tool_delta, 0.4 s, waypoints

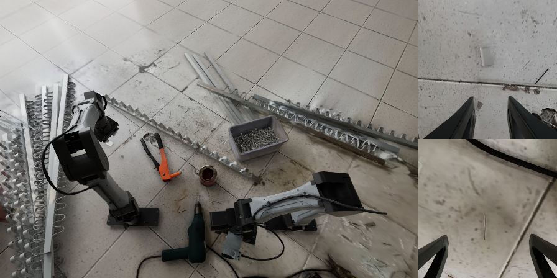R 91 882 96, -4 99 -17, -96 1 29, 95. L -447 821 486, -16 98 9, 54 2 84, 36. Camera 911, 0 87 50, 100 0 0

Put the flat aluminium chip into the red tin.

R500500500500500500501 L528494539501501489501
